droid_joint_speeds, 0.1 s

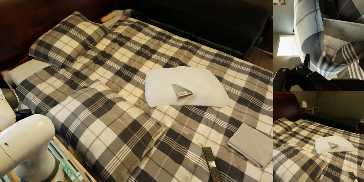R joints 87 90 17 -57 -54 59 75, 112 419 315, 66 -75 -6, -5 4 -100, 87. Camera 117 -393 1230, 48 42 -77, 66 -75 0

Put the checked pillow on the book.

[0.04, -0.03, -0.10, -0.03, 0.09, 0.05, -0.01, 0.01]
